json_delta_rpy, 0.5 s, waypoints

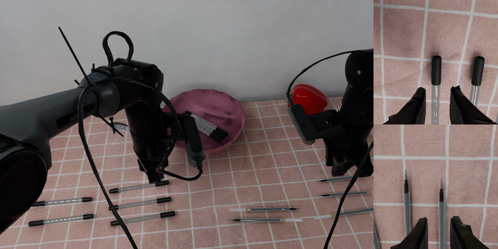R 387 -230 56, -2 -1 -100, 100 9 -2, 17. L 396 115 55, -1 1 -100, -99 -16 0, 19. Camera 22 23 557, 70 4 -71, -1 -100 -7

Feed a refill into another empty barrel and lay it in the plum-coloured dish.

{"right": {"position": {"x": 1.7, "y": -4.2, "z": -43.4}, "rotation": {"roll": 0.5, "pitch": -0.2, "yaw": 1.0}, "grip": 0.18}, "left": {"position": {"x": -1.8, "y": 0.6, "z": -43.1}, "rotation": {"roll": 0.4, "pitch": 0.5, "yaw": -1.1}, "grip": 0.21}}
